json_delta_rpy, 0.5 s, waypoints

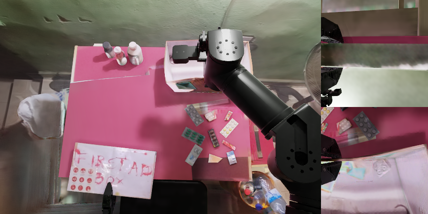R 580 -138 91, -11 -7 -99, 99 -1 -10, 6. L 196 202 20, 100 -2 0, 0 0 100, 35. Camera 302 16 873, 22 2 -98, 4 -100 -1

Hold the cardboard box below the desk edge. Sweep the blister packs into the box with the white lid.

{"right": {"position": {"x": -11.8, "y": -23.8, "z": 33.6}, "rotation": {"roll": 0.1, "pitch": 0.1, "yaw": 3.3}, "grip": 0.00}, "left": {"position": {"x": 8.9, "y": -3.1, "z": 35.9}, "rotation": {"roll": 0.9, "pitch": 0.5, "yaw": -3.1}, "grip": 0.31}}
